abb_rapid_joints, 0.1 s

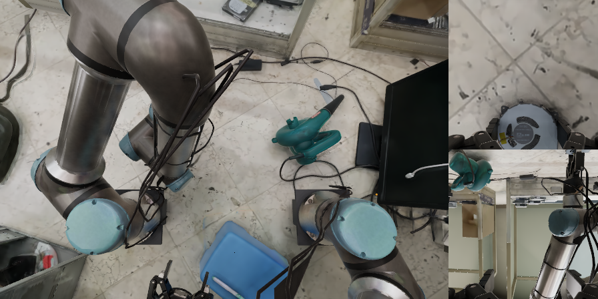R joints 205 -48 91 -37 -138 -175, -102 96 336, 96 -28 7, 29 96 0, 87. L joints 45 -40 152 -202 -90 -124, 292 177 14, 0 0 -100, -98 19 0, 73. Camera 75 2 941, 17 2 -99, 0 -100 -2
T_ROB_R: MoveAbsJ [204.8,-47.8,90.8,-36.7,-138.2,-175.1], vmax, fine, tool0;
T_ROB_R: g_MoveTo 87.2;
T_ROB_L: MoveAbsJ [44.6,-40.4,152.3,-201.9,-89.7,-124.0], vmax, fine, tool0;
T_ROB_L: g_MoveTo 73.2;

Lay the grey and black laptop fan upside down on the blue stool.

T_ROB_R: g_MoveTo 87.6;
T_ROB_L: MoveAbsJ [44.6,-45.6,153.4,-197.9,-89.7,-124.0], vmax, fine, tool0;
T_ROB_L: g_MoveTo 50.3;
